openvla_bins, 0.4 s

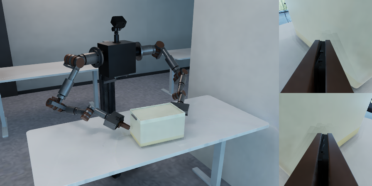R -78 226 1687, 89 42 -18, -34 33 -88, 0. L 262 181 1823, -30 63 -72, -95 -11 30, 0. Base. Camera 869, 0 -94 -34

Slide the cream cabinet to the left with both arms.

134 130 126 128 128 128 0 125 130 123 128 127 128 0 128 128 128
